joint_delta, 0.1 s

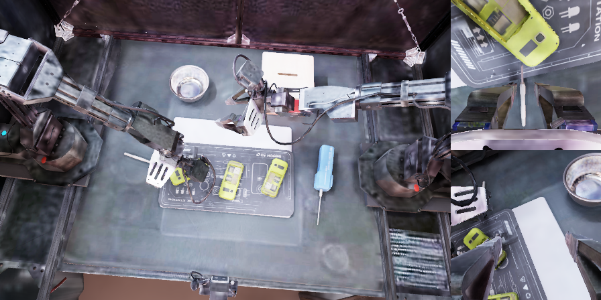R joints -10 -1 31 -16 2 31, 85 22 168, 15 81 -56, 93 -31 -20, 64. L joints -5 11 32 2 62 7, -22 193 26, 6 23 -97, -96 27 0, 22. Camera -293 4 865, 37 1 -93, 7 -100 2

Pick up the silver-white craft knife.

L507509510500492499499
